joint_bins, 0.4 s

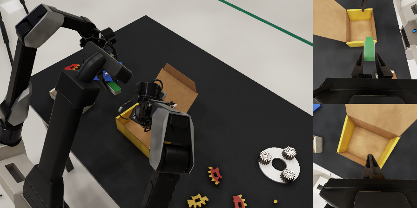R joints 52 98 -74 18 -24 18, 320 -39 114, 37 32 -87, 38 -91 -17, 0. L joints -9 92 -81 48 -48 86, 321 165 148, -9 -76 -65, -99 10 1, 27. Camera -106 -516 964, 45 47 -76, 72 -69 0

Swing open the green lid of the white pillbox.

132 126 148 81 152 82 0 128 128 128 128 128 128 1
